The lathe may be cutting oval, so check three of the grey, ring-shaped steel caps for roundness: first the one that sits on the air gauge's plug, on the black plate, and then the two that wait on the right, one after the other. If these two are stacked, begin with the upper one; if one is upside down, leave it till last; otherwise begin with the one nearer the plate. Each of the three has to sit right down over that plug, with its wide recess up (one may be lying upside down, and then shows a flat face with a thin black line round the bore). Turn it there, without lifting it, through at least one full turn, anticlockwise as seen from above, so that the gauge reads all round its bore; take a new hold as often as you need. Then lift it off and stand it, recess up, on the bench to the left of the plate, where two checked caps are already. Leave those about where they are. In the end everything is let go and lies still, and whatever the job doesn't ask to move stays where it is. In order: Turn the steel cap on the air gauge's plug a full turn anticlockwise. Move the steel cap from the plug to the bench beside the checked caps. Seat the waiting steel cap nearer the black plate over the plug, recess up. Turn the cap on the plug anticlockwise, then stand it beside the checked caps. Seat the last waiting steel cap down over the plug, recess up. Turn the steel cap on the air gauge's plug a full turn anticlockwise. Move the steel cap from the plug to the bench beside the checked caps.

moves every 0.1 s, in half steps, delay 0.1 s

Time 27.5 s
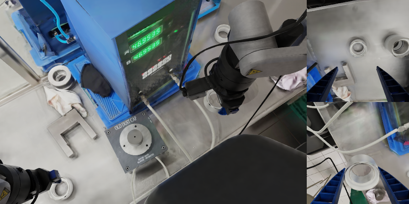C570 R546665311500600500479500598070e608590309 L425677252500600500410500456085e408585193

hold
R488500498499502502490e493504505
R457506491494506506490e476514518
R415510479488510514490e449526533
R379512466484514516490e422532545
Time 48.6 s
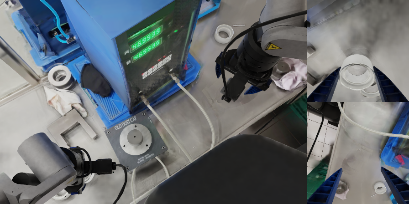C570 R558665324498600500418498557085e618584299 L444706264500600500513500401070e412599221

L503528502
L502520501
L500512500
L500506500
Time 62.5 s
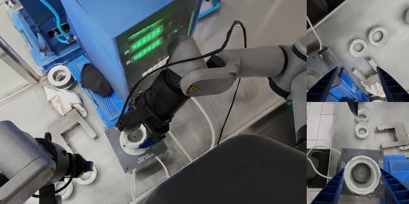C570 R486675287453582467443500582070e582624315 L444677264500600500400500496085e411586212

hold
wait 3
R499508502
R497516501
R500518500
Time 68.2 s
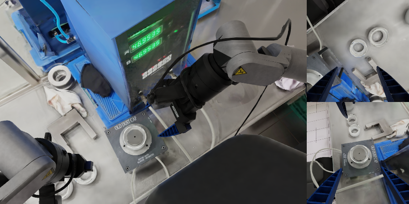C570 R502665297440576474465505594085e606624305 L444677264500600500400500496085e411586212

R577504551498532496500e568502437
R586506551498532495500e564494435
R592506548502530492500e563486434
R594508542504528489500e557480436
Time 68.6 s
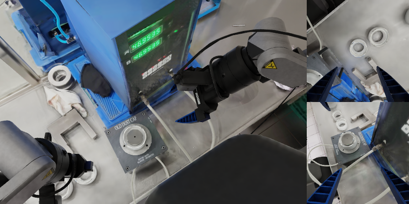C570 R518665308438577487487506599085e619624292 L444677264500600500400500496085e411586212

R593506534503526486500e550474441
R590504528503524486500e542470446
R583502524505520487500e536470449
R573502516505516487500e529470457
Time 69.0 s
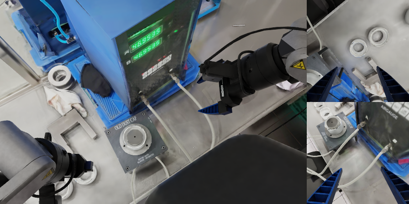C570 R538666315444583501507503600085e629619280 L444677264500600500400500496085e411586212

R560500511504512489500e521472466
R544498507503508490500e516478477
R528500504501504494500e507488488
R511500501e503496495
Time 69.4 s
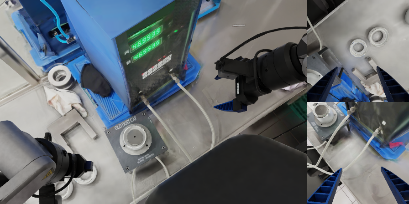C570 R547666317450586506513500599085e632615275 L444677264500600500400500496085e411586212

hold
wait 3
L507500508502504501500e503500511
L525500528501510503500e511504538
L552498555502518501500e524508571
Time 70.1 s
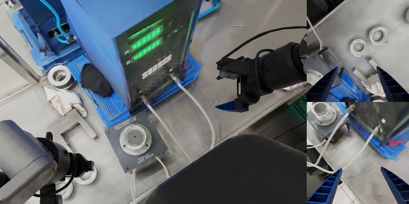C570 R547666317450586506513500599085e632614274 L446677265500600500400500498085e412586214

L579494575502524501500e540510596
L601492581502528501500e557512610
L622494576500532500500e570514611
L626496562500532500500e579514600
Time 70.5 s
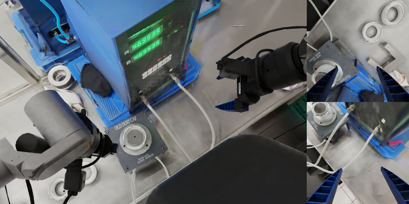C570 R547666317450586506513500599085e632614274 L463677279499600500401499515085e420589232

L619496545501526498500e575512582
L597496527500520500500e565510560
L560498516500514500500e544506536
L526498508e517500514
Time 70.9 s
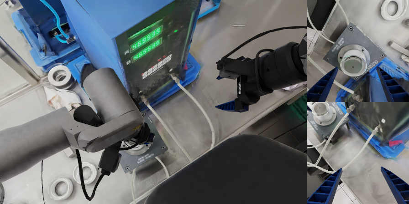C570 R547666317450586506513500599085e632614274 L484676287500600500405500532085e434591248

L505498503
hold
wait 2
L502514501
L502530501
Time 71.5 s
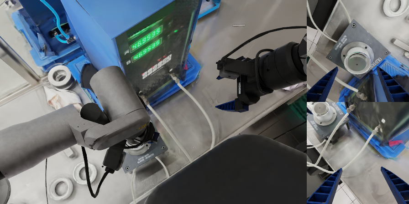C570 R547666317450586506513500599085e632614274 L486677288500600501406500534085e436592249

L499538497
L499534497e509496505
L499528497e510490506
L496520500
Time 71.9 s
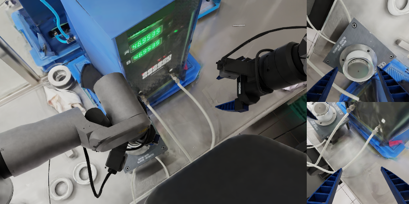C570 R547666317450586506513500599085e632614274 L487684288500600500406500534085e437593250

L497516501
L500514500
L500514500
L500514500
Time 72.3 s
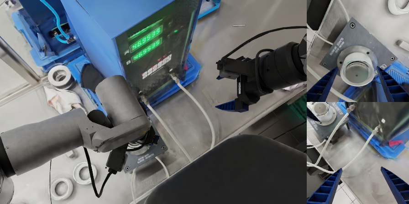C570 R547666317450586506513500599085e632614274 L486686288500600501406500534085e437593251

L498510499
L499506497
L500504500e505492503
L500504500500500500494e505492503
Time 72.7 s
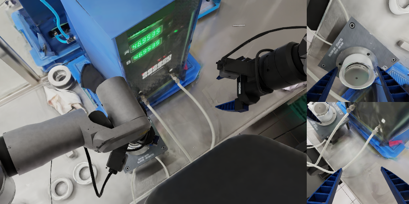C570 R547666317450586506513500599085e632614274 L487688288500600500406500534085e438594251

L497500501499500502494
L498500499500500500488
L502500501500500500488
L500502500500500500488
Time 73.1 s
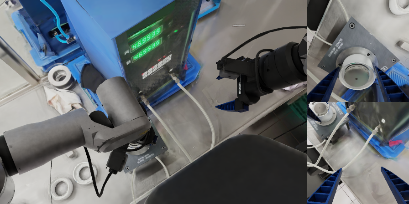C570 R547666317450586506513500599085e632614274 L486688288500600500406500534074e438593251

L498502499500500500488
L501500498500500500488
L501500498500500500494
L500500500500500500494
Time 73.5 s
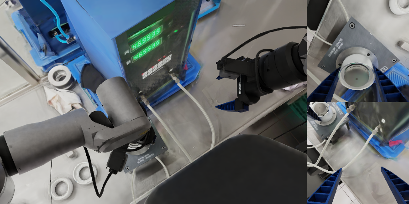C570 R547666317450586506513500599085e632614274 L486688288500600500406500534069e438593251

L500500500500452500494
L500500500500404500504
L498500499500392500500
L500500500500392500500
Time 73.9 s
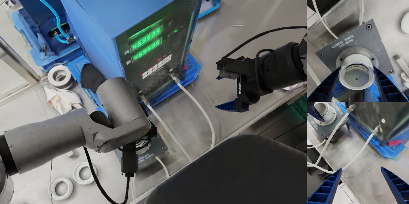C570 R547666317450586506513500599085e632614274 L486688288500600500401500487069e438592251

L500500500500394500500
L500500500500394500500
L500500500500394500500
L500500500500394500500
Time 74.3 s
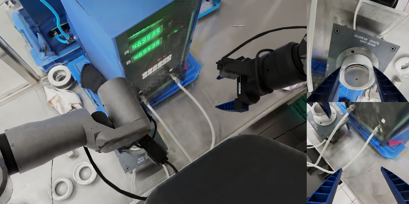C570 R547666317450586506513500599085e632614274 L486688288500600500443500418068e439591252

L500500500500394500500
L499500502500394500500
L499500502500392500500
L499500502500392500500
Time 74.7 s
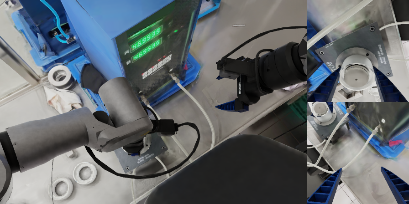C570 R547666317450586506513500599085e632614274 L487688288501600500522500402068e440589252

L499500502500394500500
L499500502499392502500
L499500502499440502514
L499500502500488500512e497506501
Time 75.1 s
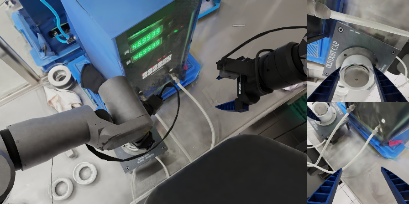C570 R547666317450586506513500599085e632614274 L487688288500600500583500444070e442588253

L499498502500500500508
hold
hold
hold
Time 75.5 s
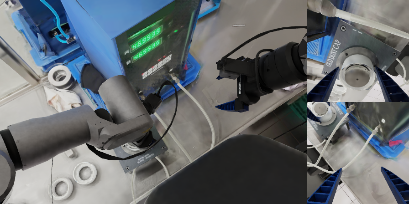C570 R547666317450586506513500599085e632614274 L487688288500600499584500446079e441589253

L502500501501548498500
L502500501501596498500
L501500498500608500500
L500498500500608500500
L500500500500606500500
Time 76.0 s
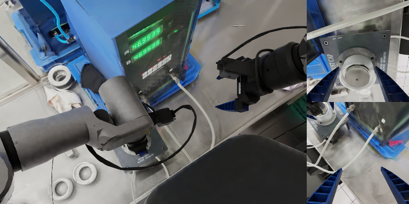C570 R547666317450586506513500599085e632614274 L487688288500600500531500405079e441590252

L498500499500606500500
L499500497500608500500
L500500500500606500500
L501500498500606500500
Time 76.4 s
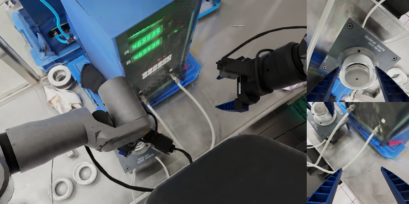C570 R547666317450586506513500599085e632614274 L486688288500600500442500418079e439591252

L500500500500608500500
L500500500500608500500
L500500500500606500500
L498500499500606500500
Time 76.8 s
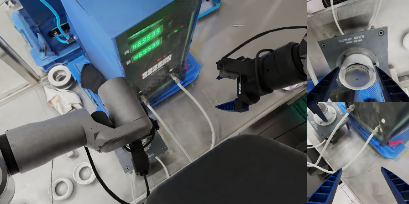C570 R547666317450586506513500599085e632614274 L487688288500600500402500478079e439593252

L498500499500606500500
L500500500500608500500
L500500500500608500500
L500500500500606500500
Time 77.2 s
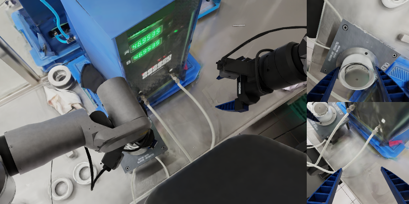C570 R547666317450586506513500599085e632614274 L486688288500600500425499566079e438594251

L500500500500606500500
L500500500500606500500
L500500500500606500500
L500500500500558500494
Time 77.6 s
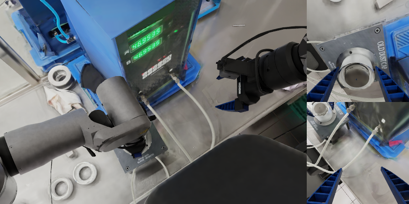C570 R547666317450586506513500599085e632614274 L486688288500600501487499599079e437595251

L500500500500512500494
L500500500500500500488
L500500500500500500488
L500500500500500500488
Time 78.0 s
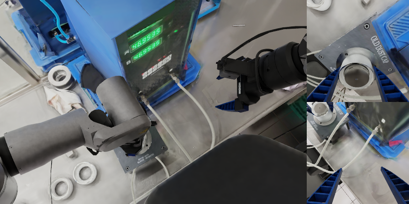C570 R547666317450587506513500599085e632614274 L486688288500600501503499600069e437595251

L500500500500500500488
L500500500500500500494
L500500500500500500494
L500500500500452500494
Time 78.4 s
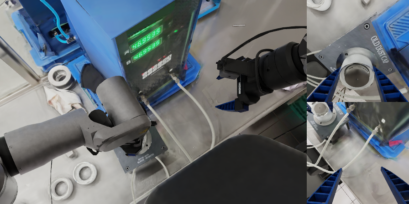C570 R547666317450587506513500599085e632614274 L486688288500600501503499600068e437595251

L500500500500406500504
L500500500500394500500e506482501
L497500501500392500500e506480501
L496500500499392502500
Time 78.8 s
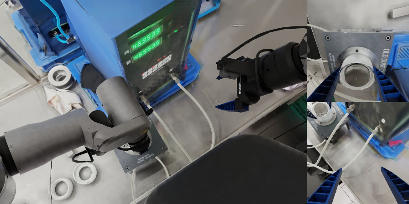C570 R547666317450587506513500599085e632614274 L487688288500600500439500579068e438594251

L498500499500394500500
L500500500500394500500
L498500499500394500500
L497500501500392500500
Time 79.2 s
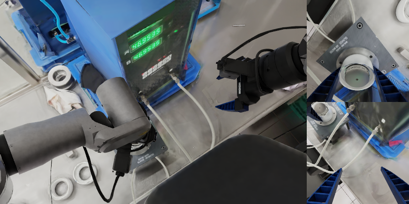C570 R547666317450587506513500599085e632614274 L487688288500600500400500509068e439591251

L500500500500394500500
L500500500499394502500
L500500500499392502500
L497500501500392500500
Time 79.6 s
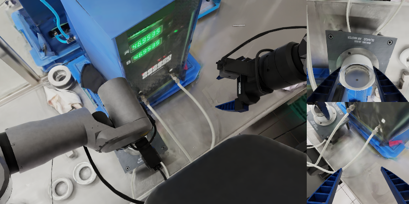C570 R547666317450587506513500599085e632614274 L487688288500600500427500432068e440590252

L497500501500394500500
L498500499500394500500
L500500500499392502500
L498500499499394502500
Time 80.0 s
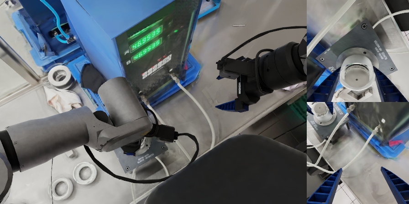C570 R547666317450587506513500599085e632614274 L487688288501600500501500400068e441588252

L497500501500392500500e500504500
L497500501500392500500e497506501
L500500500500392500500
L500500500500440500500
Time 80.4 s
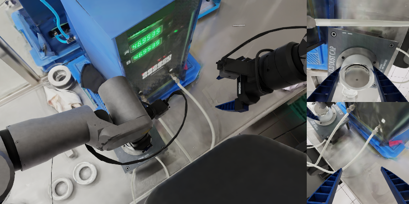C570 R547666317450587506513500599085e632614274 L487688288501600500575499434068e442588252

L500500500500490500500
hold
hold
L500490500500500500490
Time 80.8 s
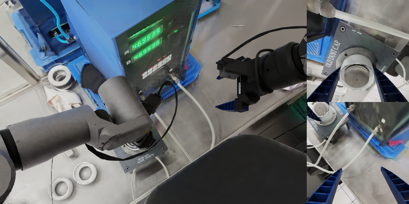C570 R547666317450587506513500599085e632614274 L487688288501600500584499446068e442587252

L500482500
L499468502
L499460502
L499452502
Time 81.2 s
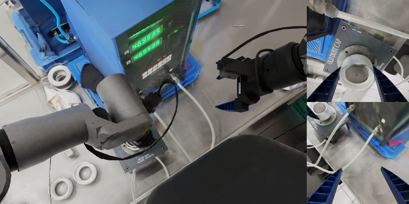C570 R547666317450587506513500599085e632614274 L487684288501600500584499446068e441585252

L499448502
L476452489502508501490
L456458477502518501490
L462472478500514500490
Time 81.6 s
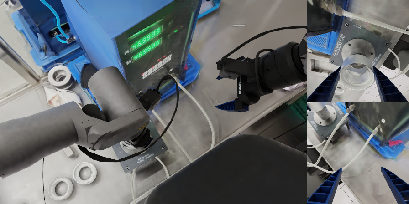C570 R547666317450587506513500599085e632614274 L482674285500600499580499440068e437580247

L463490477500512500490
L451500470502514501490
L442506465500514500490
L443506463500514500490
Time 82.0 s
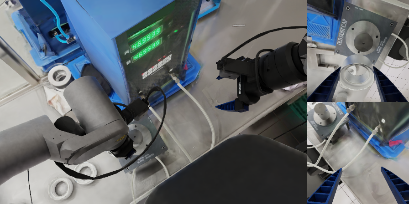C570 R547666317450587506513500599085e632614274 L473673279500600500574500432068e429578239

L441508462500514500490
L443508463500514500490
L443508463500514500490
L441506462500516500490
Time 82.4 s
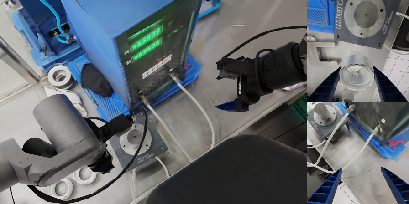C570 R547666317450587506513500599085e632614274 L462675273500600500567500425068e422578230

L443506463500514500490
L442510469500512500490
L437512473500514500490e470520444
L438512476500514500490e472522445
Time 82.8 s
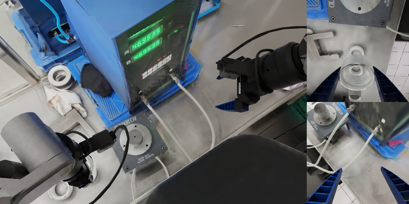C570 R547666317450587506513500599085e632614274 L450677266500600500557500418068e415579219

L438514483501512498490
L435518493501514498490
L433518497500512500490
L435518497500512500490
